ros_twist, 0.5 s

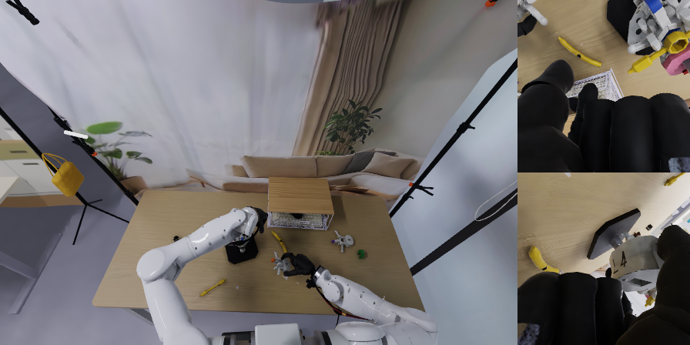R 369 -110 110, -8 94 -34, -99 -5 9, 57, tips -15 -109 213, 0 -179 208, -20 -127 106, -7 -125 94, 13 -116 90. L 483 7 298, -30 -39 -87, 94 1 -33, 21, tips -14 138 205, 3 162 198, -19 130 105, -5 128 94, 12 123 87. Camera -52 61 1270, 67 -4 -74, -5 -100 1

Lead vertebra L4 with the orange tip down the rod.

right_twist: {linear: {x: 0.032, y: 0.056, z: 0.058}, angular: {x: 0.61, y: 0.20, z: -0.24}}
right_gripper: {position: 0.040}
right_thumb: {thumb_x: 0.000, thumb_y: 0.000, thumb_z: 0.000}
right_index: {index_x: 0.000, index_y: 0.000, index_z: 0.000}
right_middle: {middle_x: 0.000, middle_y: 0.000, middle_z: 0.000}
right_ring: {ring_x: 0.000, ring_y: 0.000, ring_z: 0.000}
right_little: {little_x: 0.000, little_y: 0.000, little_z: 0.000}
left_twist: {linear: {x: -0.049, y: -0.035, z: 0.016}, angular: {x: -0.44, y: 0.01, z: -0.04}}
left_gripper: {position: 0.024}
left_thumb: {thumb_x: 0.000, thumb_y: 0.000, thumb_z: 0.000}
left_index: {index_x: 0.000, index_y: 0.000, index_z: 0.000}
left_middle: {middle_x: 0.000, middle_y: 0.000, middle_z: 0.000}
left_ring: {ring_x: 0.000, ring_y: 0.000, ring_z: 0.000}
left_little: {little_x: 0.000, little_y: 0.000, little_z: 0.000}
